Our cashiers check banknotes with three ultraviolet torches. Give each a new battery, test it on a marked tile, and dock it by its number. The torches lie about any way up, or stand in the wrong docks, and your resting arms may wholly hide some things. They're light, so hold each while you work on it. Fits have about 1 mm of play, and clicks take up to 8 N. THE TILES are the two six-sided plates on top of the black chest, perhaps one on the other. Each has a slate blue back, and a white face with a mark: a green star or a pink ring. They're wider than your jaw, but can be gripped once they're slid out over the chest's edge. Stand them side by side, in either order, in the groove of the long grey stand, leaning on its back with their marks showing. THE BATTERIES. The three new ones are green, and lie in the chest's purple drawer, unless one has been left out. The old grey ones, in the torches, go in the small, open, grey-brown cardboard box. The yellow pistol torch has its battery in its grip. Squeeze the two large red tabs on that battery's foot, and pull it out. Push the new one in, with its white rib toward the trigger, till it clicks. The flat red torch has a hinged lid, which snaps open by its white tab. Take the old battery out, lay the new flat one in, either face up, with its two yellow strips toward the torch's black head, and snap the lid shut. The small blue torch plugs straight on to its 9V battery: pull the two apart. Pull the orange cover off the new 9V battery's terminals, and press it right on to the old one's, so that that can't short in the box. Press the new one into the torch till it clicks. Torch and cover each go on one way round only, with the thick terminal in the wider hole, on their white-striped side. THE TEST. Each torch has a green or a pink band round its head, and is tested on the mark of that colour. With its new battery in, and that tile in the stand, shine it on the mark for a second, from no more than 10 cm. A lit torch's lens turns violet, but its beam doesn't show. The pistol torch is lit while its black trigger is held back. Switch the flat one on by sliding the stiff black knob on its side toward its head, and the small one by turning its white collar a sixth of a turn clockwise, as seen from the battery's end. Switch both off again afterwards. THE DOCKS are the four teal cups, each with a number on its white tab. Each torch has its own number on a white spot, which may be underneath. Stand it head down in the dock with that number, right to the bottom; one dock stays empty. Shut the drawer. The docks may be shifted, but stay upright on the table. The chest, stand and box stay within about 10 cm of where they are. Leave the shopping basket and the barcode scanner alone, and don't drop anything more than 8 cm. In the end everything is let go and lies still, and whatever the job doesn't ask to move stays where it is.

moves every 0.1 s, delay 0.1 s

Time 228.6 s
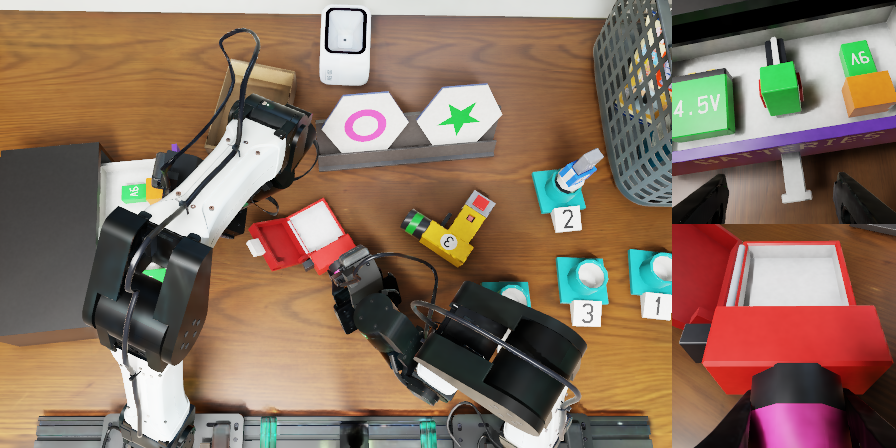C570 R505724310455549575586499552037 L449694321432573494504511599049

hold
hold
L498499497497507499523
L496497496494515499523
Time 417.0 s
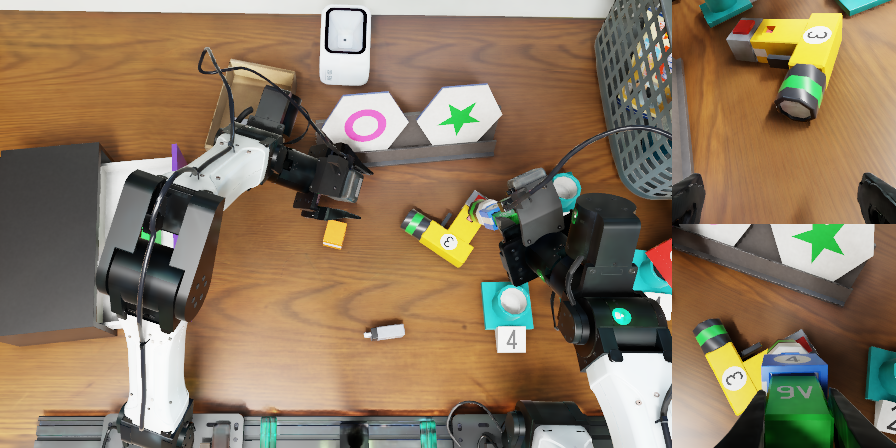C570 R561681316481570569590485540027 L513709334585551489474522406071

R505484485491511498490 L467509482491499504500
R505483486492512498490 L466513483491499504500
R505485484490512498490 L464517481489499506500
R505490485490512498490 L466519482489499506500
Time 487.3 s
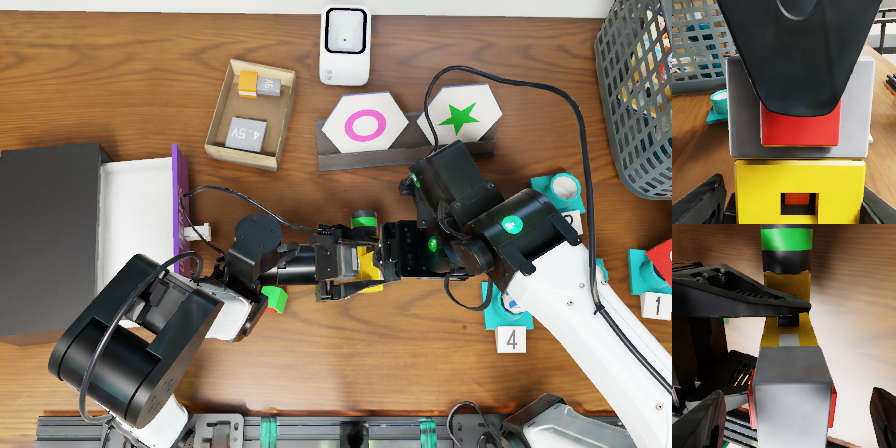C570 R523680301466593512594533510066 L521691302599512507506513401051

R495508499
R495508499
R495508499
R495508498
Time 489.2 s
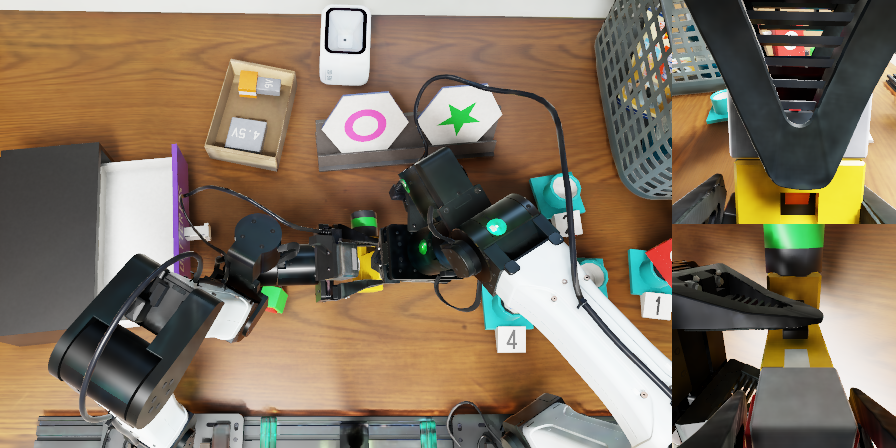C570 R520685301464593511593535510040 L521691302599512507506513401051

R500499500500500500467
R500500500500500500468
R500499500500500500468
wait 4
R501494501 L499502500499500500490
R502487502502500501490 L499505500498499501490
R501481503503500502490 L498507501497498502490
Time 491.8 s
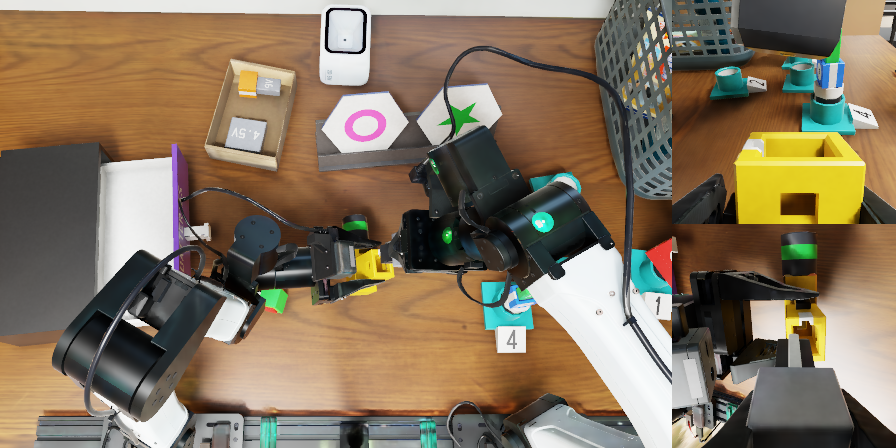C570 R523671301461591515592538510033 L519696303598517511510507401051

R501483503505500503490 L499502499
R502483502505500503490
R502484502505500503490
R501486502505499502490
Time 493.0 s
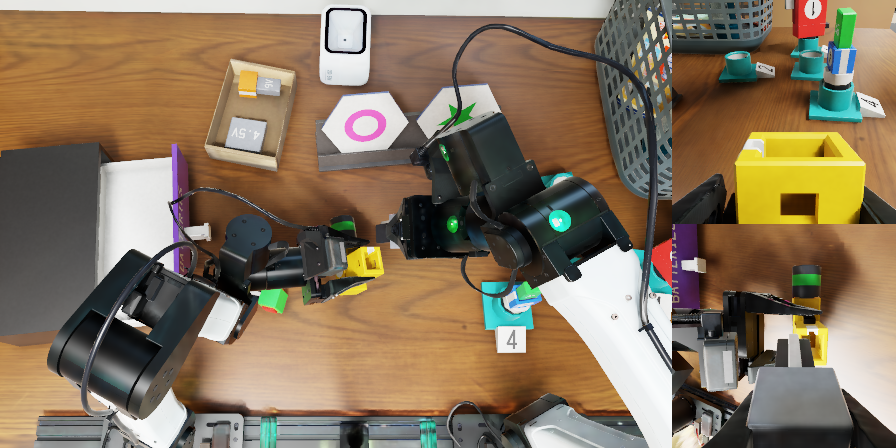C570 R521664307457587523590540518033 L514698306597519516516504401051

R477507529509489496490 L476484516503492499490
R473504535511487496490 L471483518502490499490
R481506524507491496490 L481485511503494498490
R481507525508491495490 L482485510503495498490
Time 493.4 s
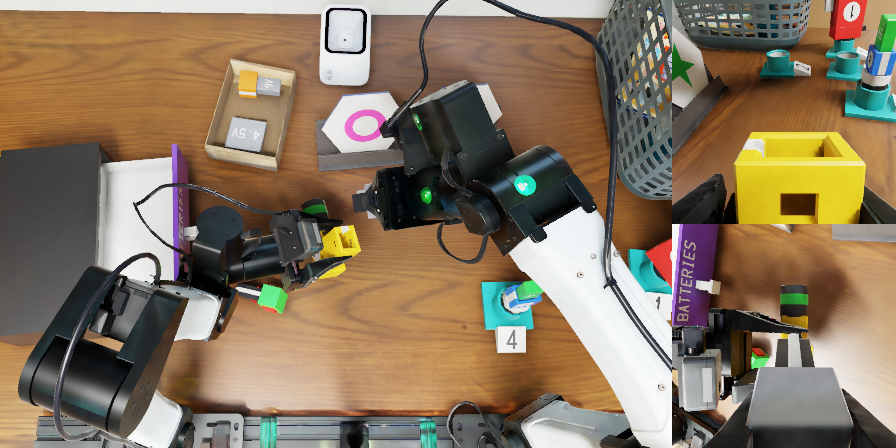C570 R514664316454585527587538531033 L505695312594519529528504404051

R478506528510490495490 L478486512502494499490
R472506536512488496490 L472482517503491499490
R481510524507491495490 L482484511504494499490
R481512524507491495490 L482484511504495499490
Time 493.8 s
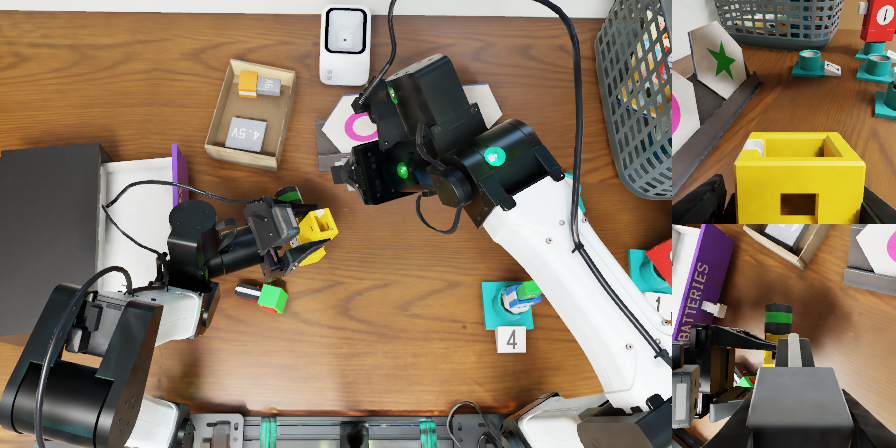C570 R507663326452582531584533543033 L497693317590519538538504408051

R477510529510490495490 L478485514503493499490
R472511536512488496490 L472481519504491499490
R480514524507491495490 L482482514504495499490
R480518523507491495490 L483481515504495499490
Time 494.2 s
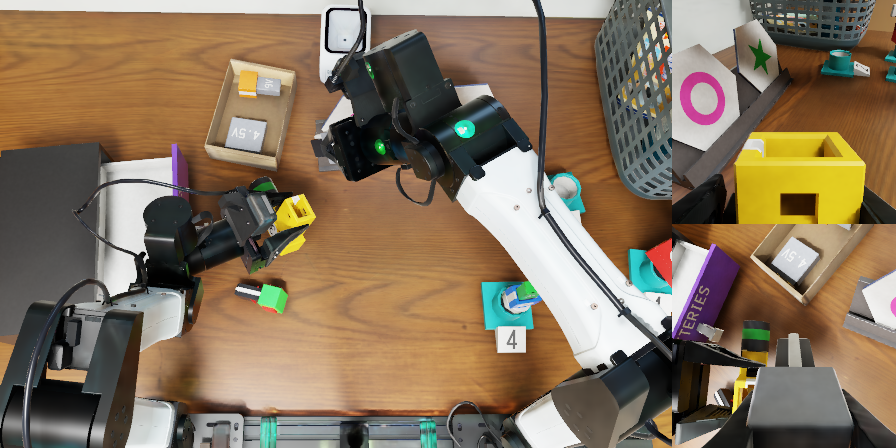C570 R501664335450579535580527554033 L488692322586520547548503412051

R477517527509490496490 L480478519505494499490
R472520533511489496490 L473473525507491500490
R479521522507491495490 L481474520507494500490
R478525521507491495490 L481474520507494500490
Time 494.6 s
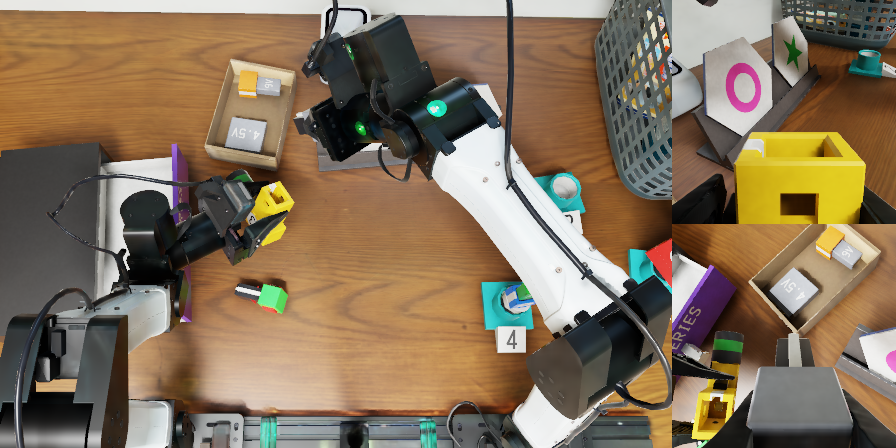C570 R495667344448576538575520563033 L480690326581521555556501417051

R475525525508490496490 L478475522506492500490
R472528530510489496490 L472473526507490500490
R479528520506491496490 L480474521507493500490
R479531518505491496490 L489478515506496500490
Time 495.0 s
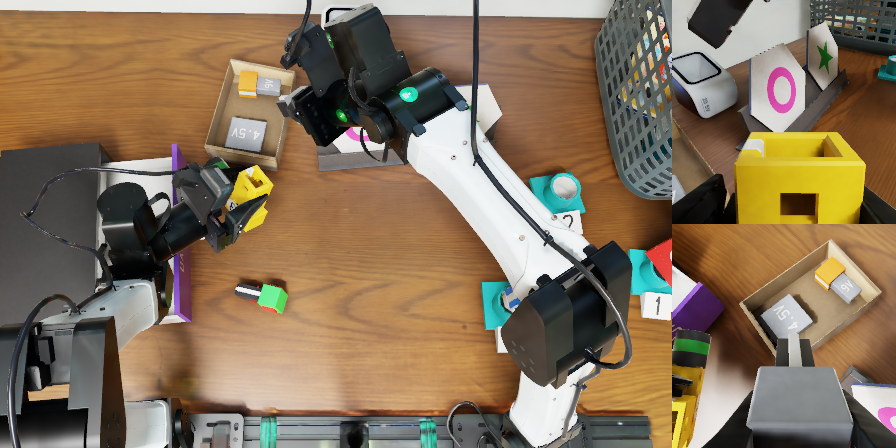C570 R489671353446573541569512571033 L473687331575520562563503423051

R476529521507490497490 L497482510504498500490
R472532526509489498490 L498483509504499500490
R478531516505491497490 L498482509505499500490
R478533515504491497490 L499481509506499500490
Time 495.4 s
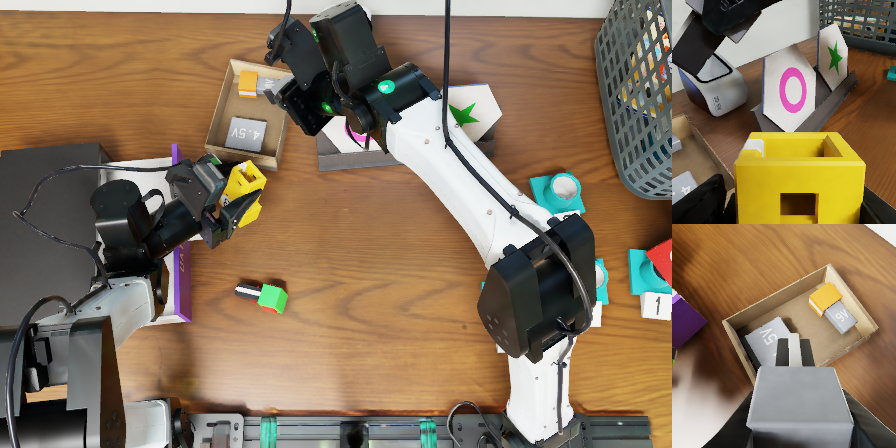C570 R484678362443570543563504578033 L471687332574521564565502424051

R474531520506490498490 L499481509506499500490
R470533525508488498490 L499484507505499500490
R477532515505491497490 L500490504503499500490
R478535515505491497490 L500495502
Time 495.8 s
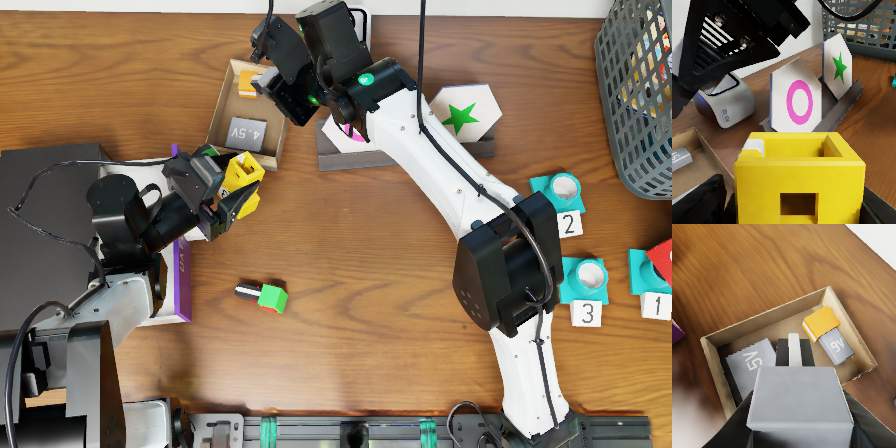C570 R478684370441568543556496583033 L471683334574518565565506424051

R475532519507490498490 L500498501
R471534524508488498490
R478534514505491498490
R481542510503492497490
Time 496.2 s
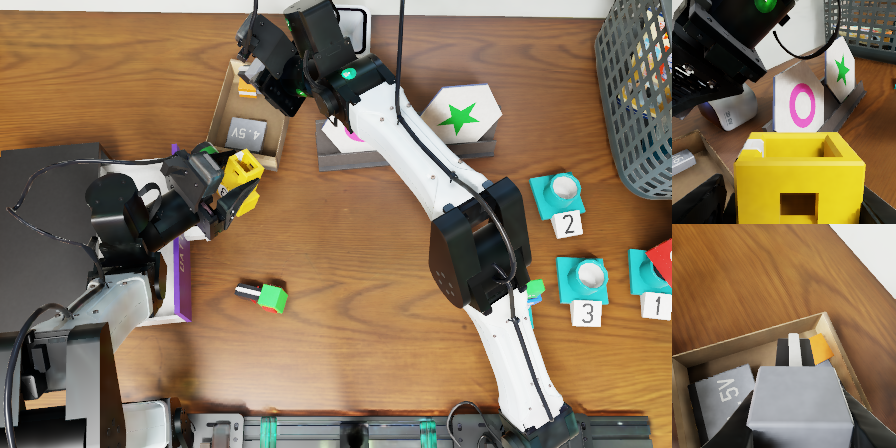C570 R472690378438564544549488586033 L471683334573518566566506425051

R482542509503493498490
R483538508503494499490
R488542501500495498490
R491540497499497499490
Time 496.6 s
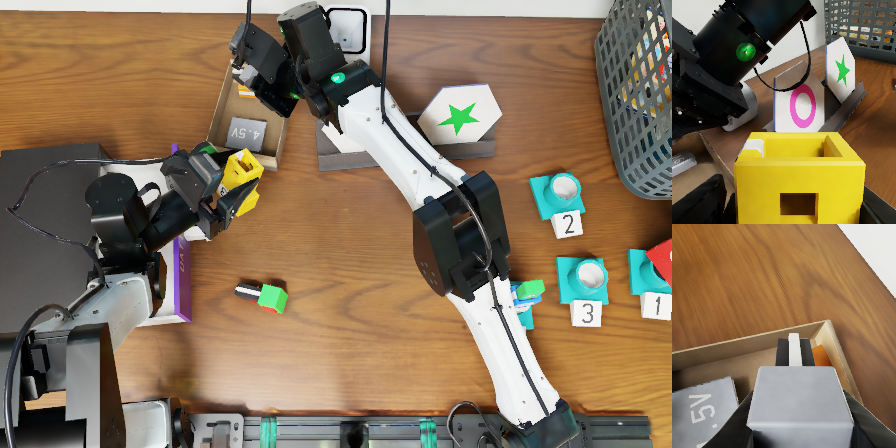C570 R469698382436563544544483588033 L471682334573518566566506425051

R492536496
R495539493496498498490
R496542491494498497490
R496543491495498497490
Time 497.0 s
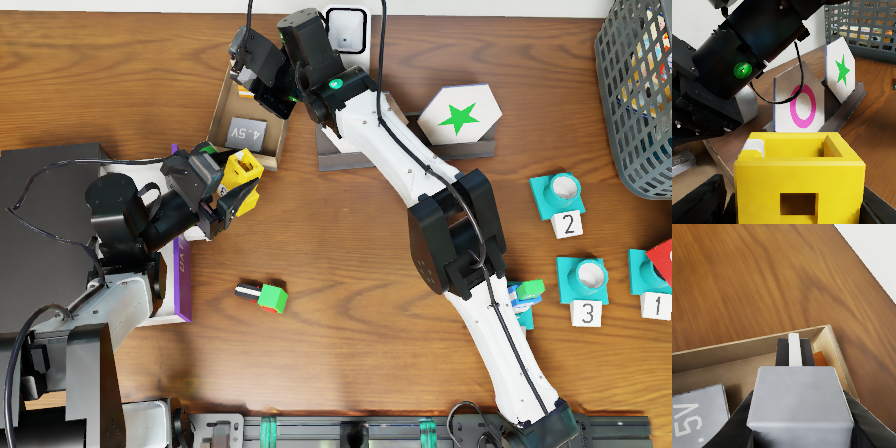C570 R467700383434560546543480588033 L471682334573518566566506425051

R496542491495499497490
R497543490494499497490
R497543490494499497490
R497544490494499497490
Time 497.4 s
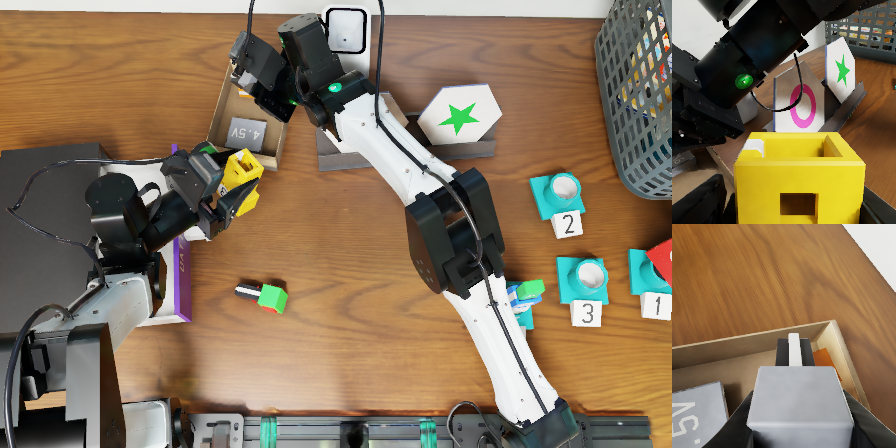C570 R467703383434560545542480588033 L471682334573518566566506425051

R497542490494499497490
R497539490494499497490
R497536490495499498490
R497534490495499498490
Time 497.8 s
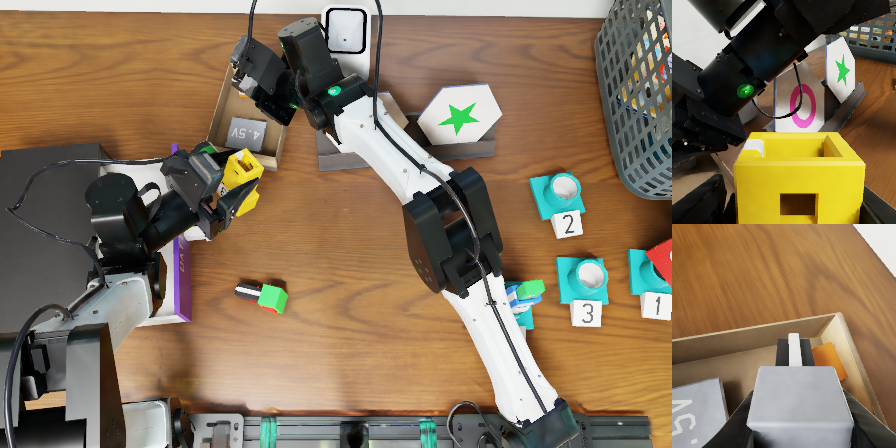C570 R467706383434560545542480588033 L471682334573518566566506425051

R497533489494499497490
R497530490494499497490
R497528491495499498490
R497520492496499498490
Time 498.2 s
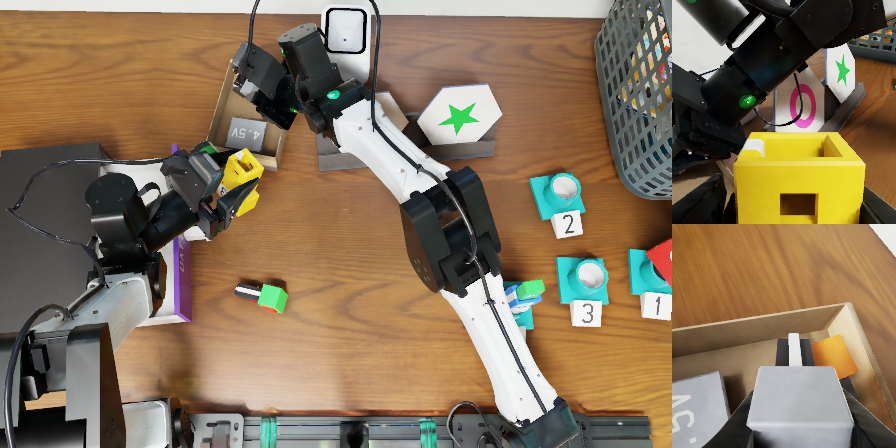C570 R467710383435562544542482589033 L471682334573518566566506425051

R498510495
hold
R500496501
R500496501
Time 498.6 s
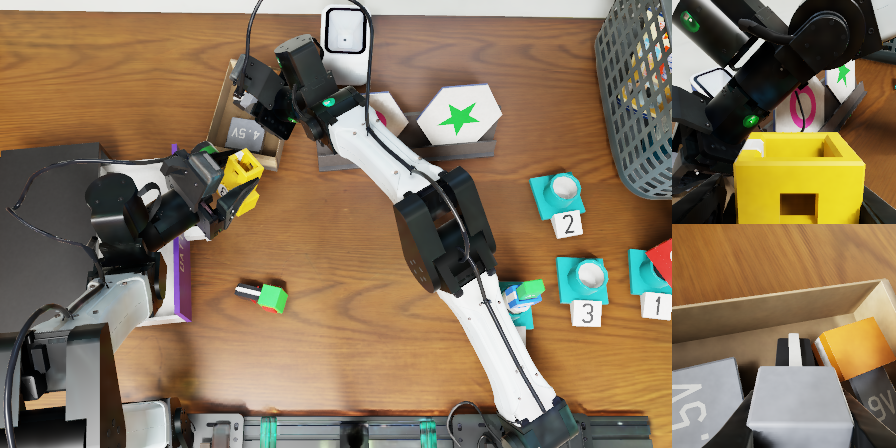C570 R467715381436565541541484590033 L471682334573518566566506425051

R500496501
R500496501
R500496501
R500496501
R500496501
R500496501
R500496501
R500496501
R500496501
R500496501
R500496501
R500496501
R500496501
R500496501
R500496501501500501514
R500496501501500501514
R500497501501500501512
R500497500
hold
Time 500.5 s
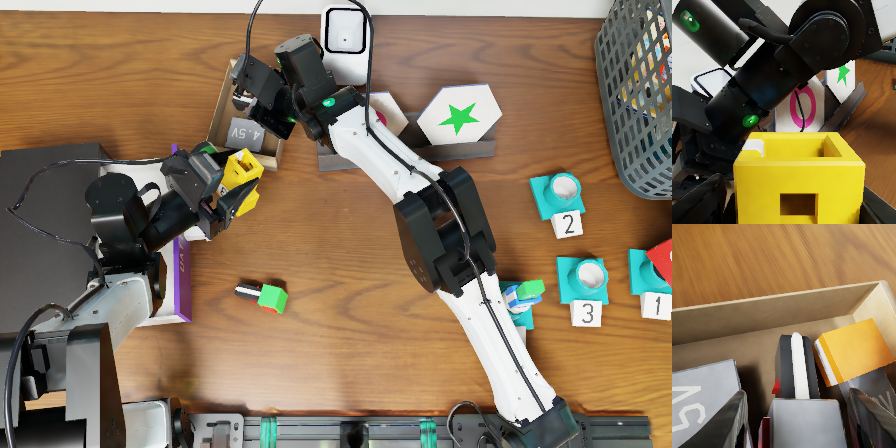C570 R466715381435564541541483590045 L471682334573518566566506425051

hold
hold
hold
R500483500
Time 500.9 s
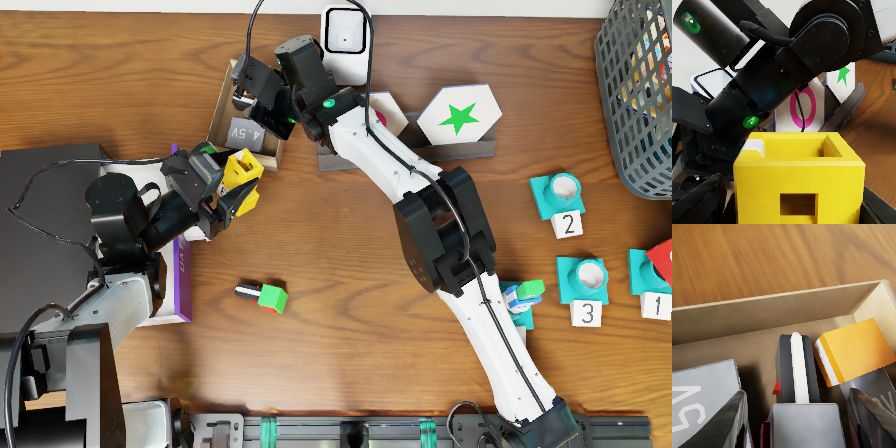C570 R466715381435564541541484590045 L471682334573518566566506425051

R500468500
R501453499
R499440499504500503500
R504446488505499505500
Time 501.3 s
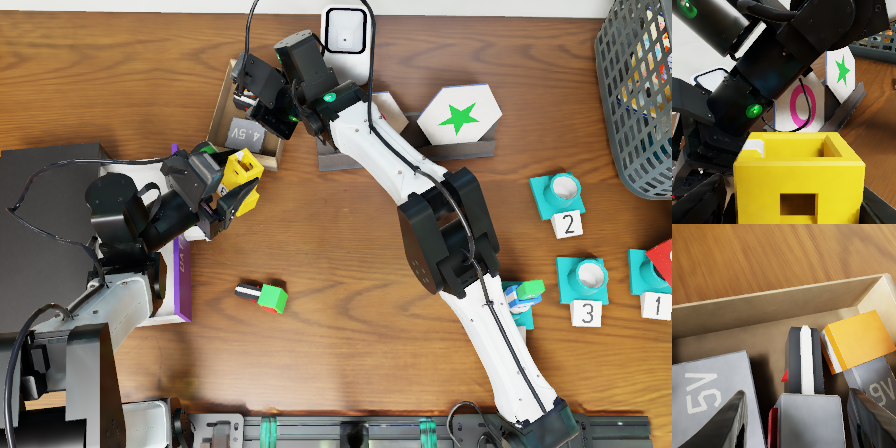C570 R468711378437567539541486590045 L471682334573518566566506425051

R508459477504498506500
R513481468501498504500
R515500464498497503500
R516509462497497503500
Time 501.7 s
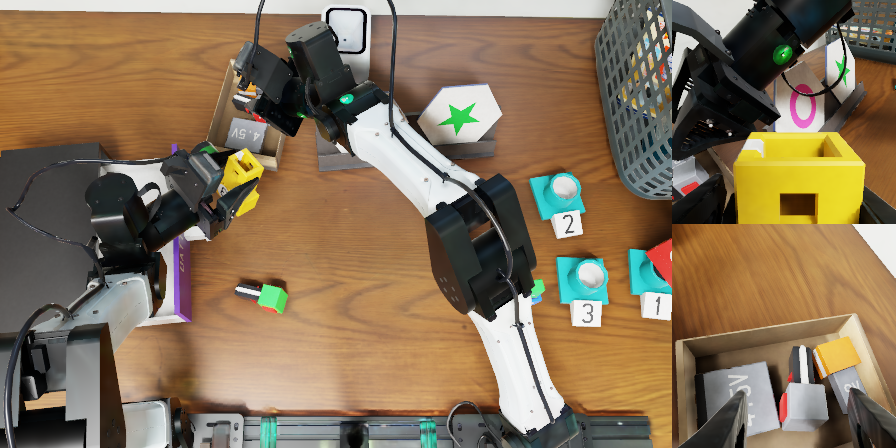C570 R471696371432560542540483590045 L471682334573518566566506425051

R516510460497497503500
R516504460497497503500
R516500461498497504500
R515498462499497504500
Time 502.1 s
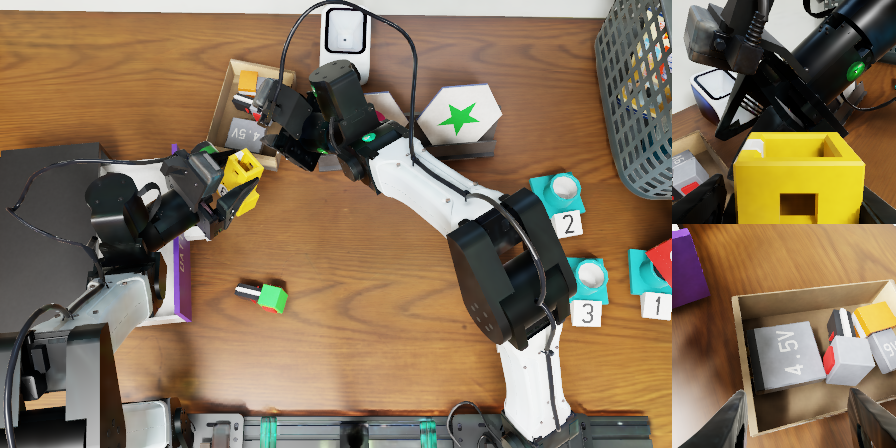C570 R477699358429559538538487591045 L471682334573518566566506425051

R515502461498497504521
R515504460498497504521
R515506460497497504510
R513508459497497504500
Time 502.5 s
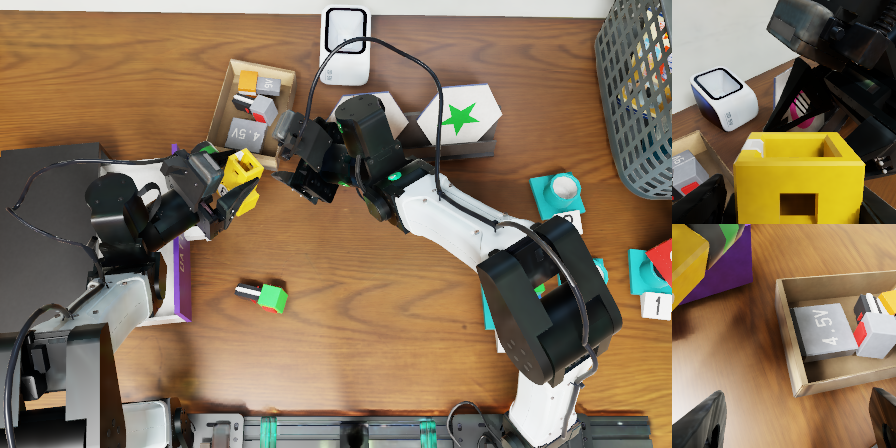C570 R483698345425554537537488592066 L471682334573518566566506425051

R512509459498496505500
R511511458497496504500
R510514457496496504500
R508515458497496505500
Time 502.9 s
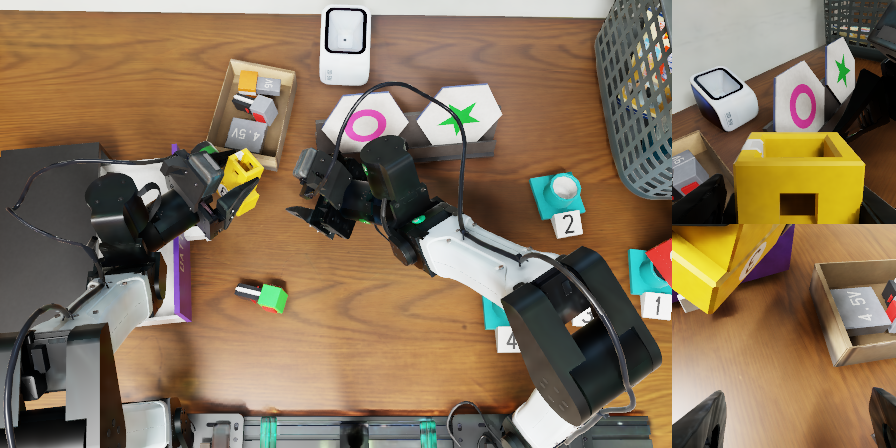C570 R488699331420550535534490593066 L471682334573518566566506425051

R507517458497496505500
R507521458496495504500
R506522458495495504500
R505522459495496504500
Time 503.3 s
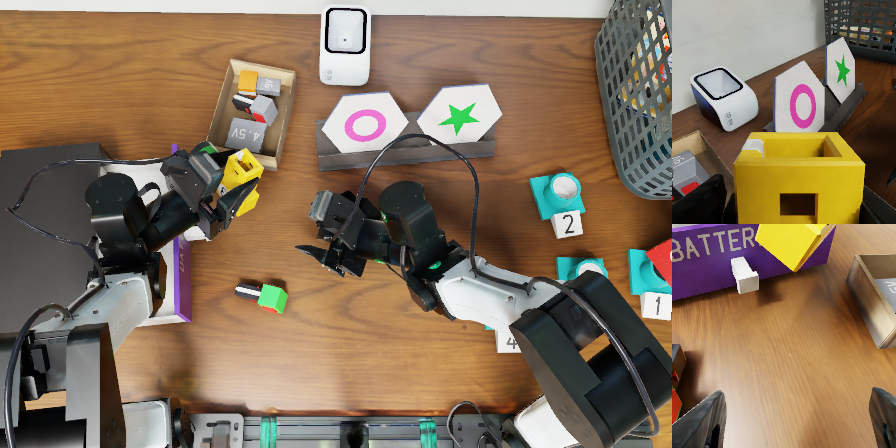C570 R491702318416544531531492595066 L471682334573518566566506425051

R505523459495496504500
R505523462495496504500
R505524467495497503500
R504526472494497501500
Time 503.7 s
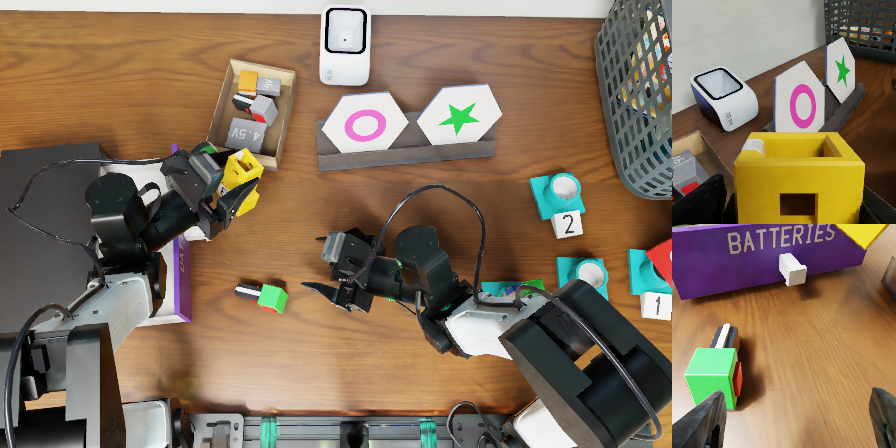C570 R493705305411535528527493596066 L471682334573518566566506425051

R503528480492498498500
R499527486493499497500
R494523490494499498500
R493525491494500497500
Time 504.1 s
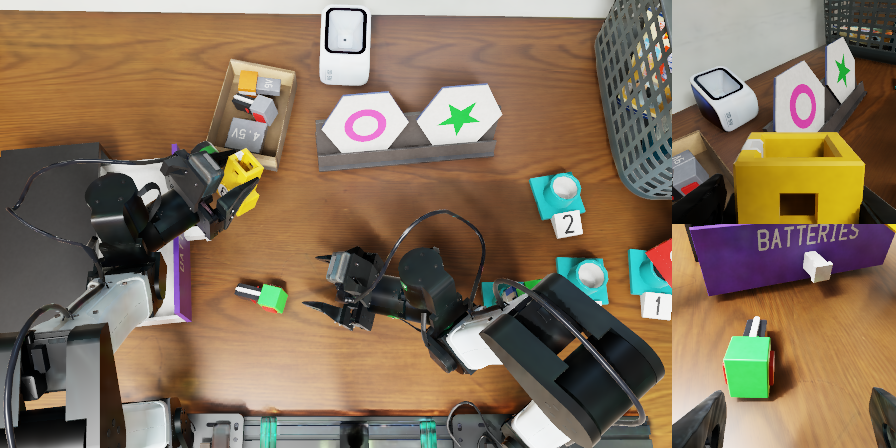C570 R493707299409533525524495597066 L471682334573518566566506425051

R495525494495501497500
R497523496496502497500
R498524497496502496500
R498524497496502496500
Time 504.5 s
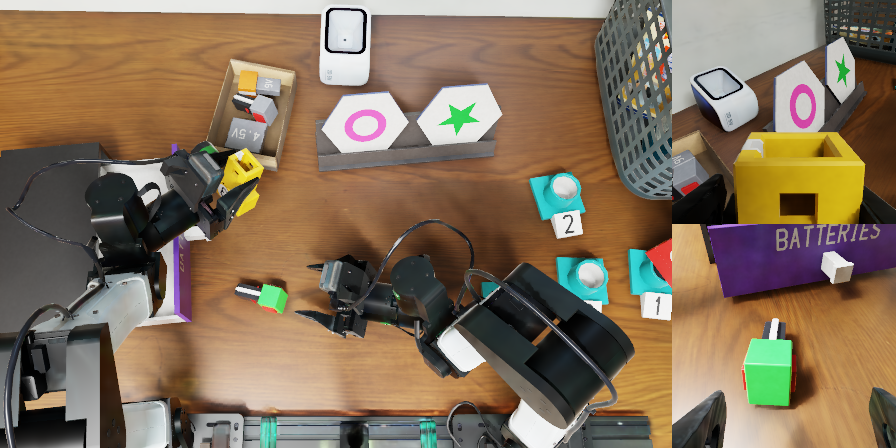C570 R490710297407531521522497598066 L471682334573518566566506425051

R497523497496502496500
R499521499496503496500
R501518501496503496500
R502517502497503496500
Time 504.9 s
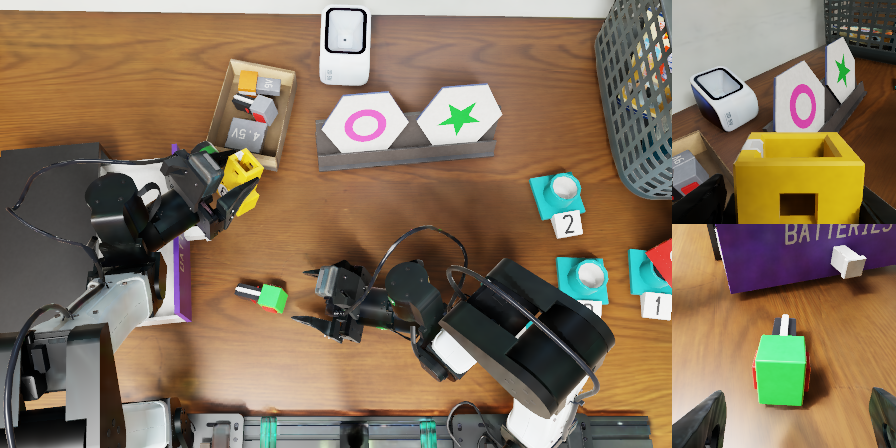C570 R489711295407531520521498598066 L471682334573518566566506425051

R502517502497503495500
R502517502497503495500
R502517502498502496500
R501513502498502497500
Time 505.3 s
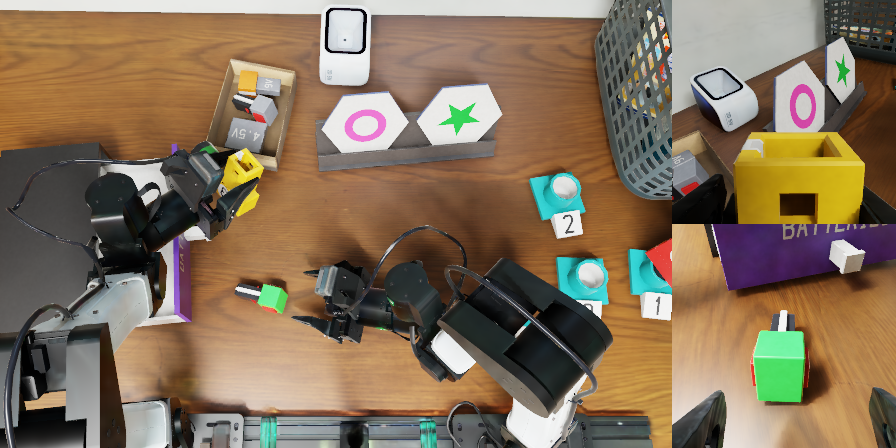C570 R489713295408533521522499598066 L471682334573518566566506425051

R500507502
R499501502
R499500502
hold
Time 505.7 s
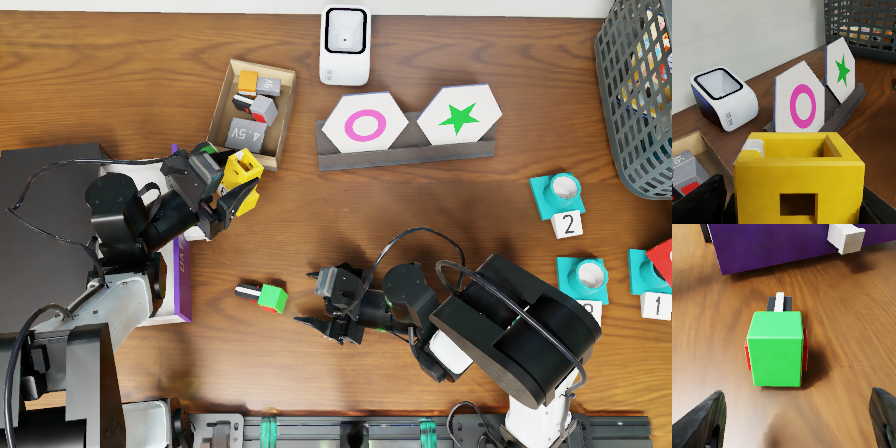C570 R490716295409535522524500597066 L471682334573518566566506425051

R498499501
hold
hold
hold
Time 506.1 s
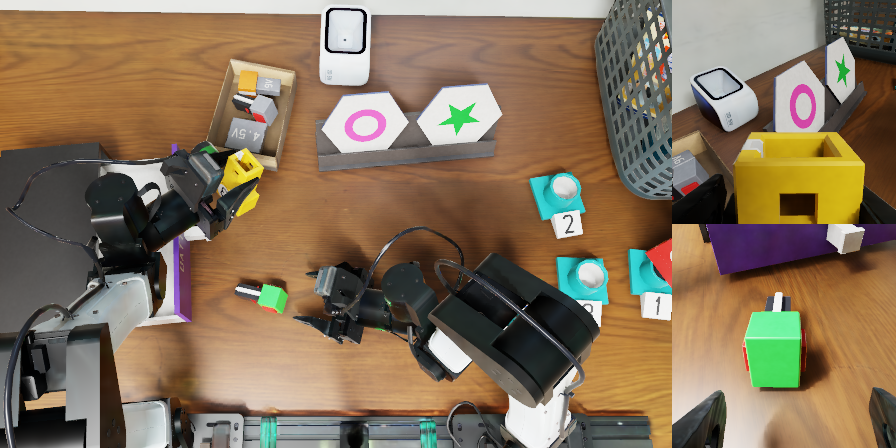C570 R489716296409535522524500597066 L471682334573518566566506425051

hold
R497500498
R495501497
R493502496500501499500
R493502496
R494502497499502498500
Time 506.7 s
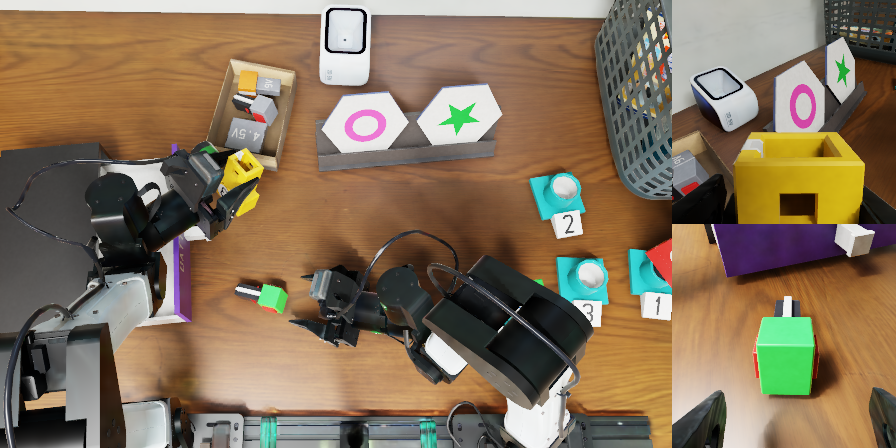C570 R487716294409535521523500597066 L471682334573518566566506425051

R495502498499502498500
R498501500
hold
R500499502
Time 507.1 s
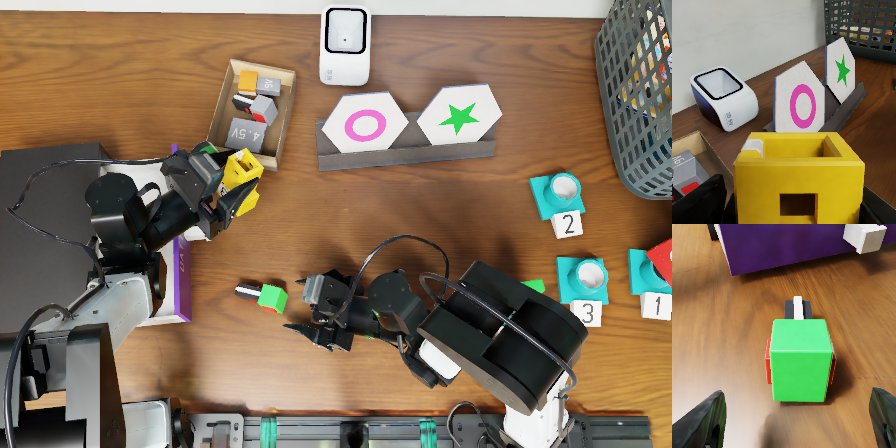C570 R486717293410537522523500597066 L471682334573518566566506425051

hold
hold
hold
R500498500
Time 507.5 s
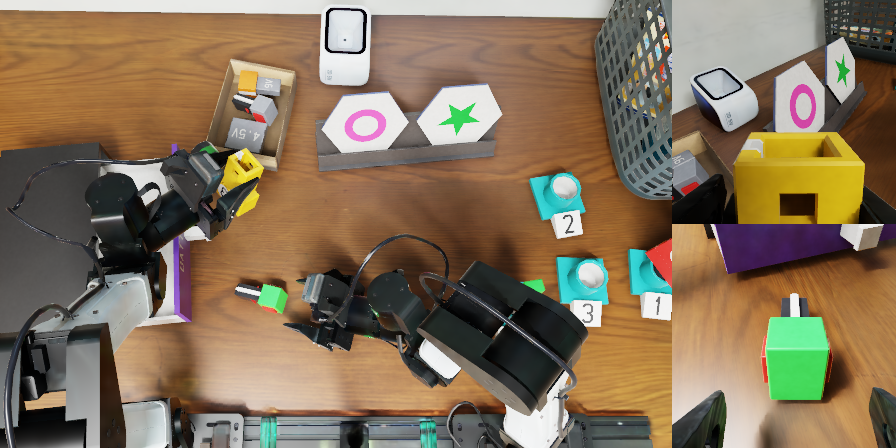C570 R486717293410537523524500597066 L471682334573518566566506425051

R500497500
R500497500
R491501503500501501500
R484504505500502501500
R481508506
R489513504499503499500
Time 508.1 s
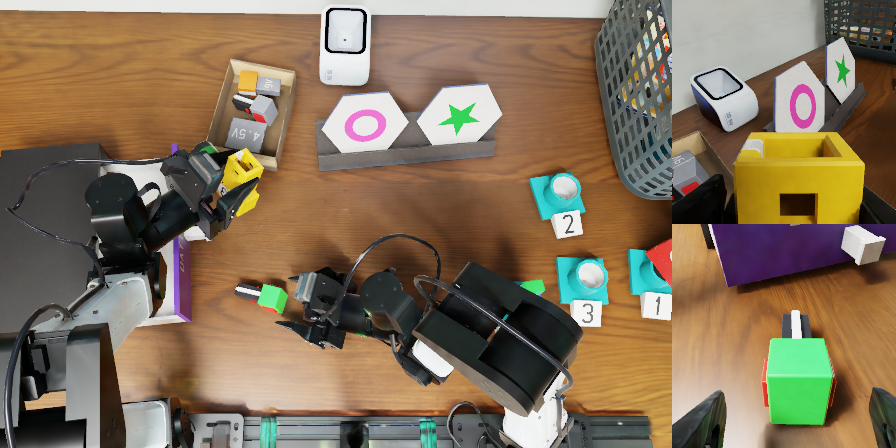C570 R482716294409535523524500597066 L471682334573518566566506425051

R493513504499503498500
R493512504499502498500
R493511504
R494513503498501498500
